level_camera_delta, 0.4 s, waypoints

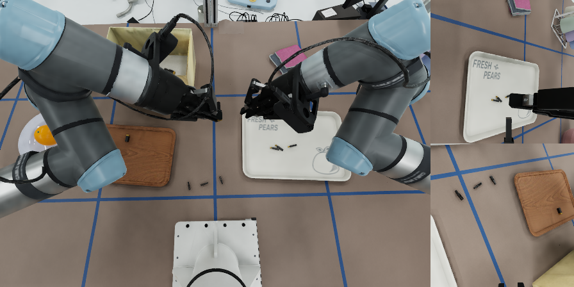R 85 436 225, -56 83 3, -77 -53 35, 17. L 1 375 186, 71 71 1, 71 -71 2, 10. Camera 648, 0 95 30, 100 0 0

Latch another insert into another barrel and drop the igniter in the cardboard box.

R630621490473561465501 L500500500500500500490
